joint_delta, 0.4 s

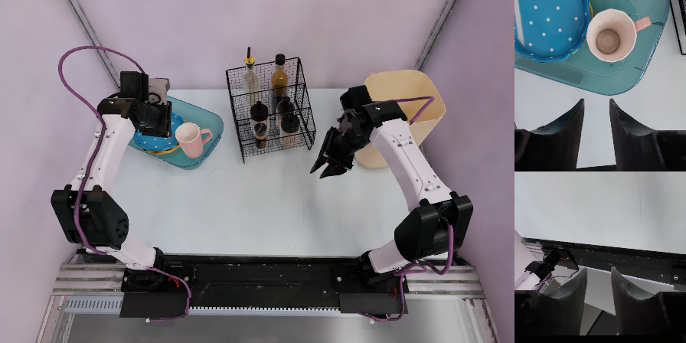R joints 14 85 85 -76 -22 37, 240 -155 220, 14 44 -89, -31 -83 -46, 26. L joints -2 91 88 -53 3 4, 380 286 220, 59 -8 -80, -14 -99 0, 27. Camera -198 -23 943, 52 4 -86, 1 -100 -4

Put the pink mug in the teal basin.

done
